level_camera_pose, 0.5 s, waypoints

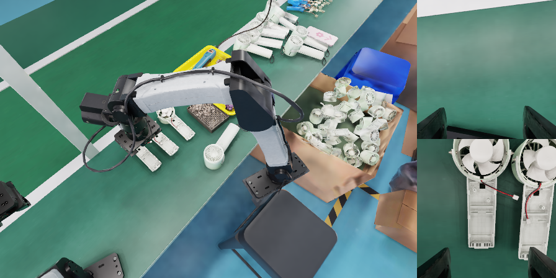R -202 584 325, -15 98 16, 66 -2 75, 61. L -451 523 110, -13 98 14, 73 0 68, 61. Camera 698, -1 87 50, 100 1 0
R450646331485598516566498575061 L387631277487598514573500568061

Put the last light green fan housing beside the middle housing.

R448642330481597517566500575061 L387631277487598514573500568062
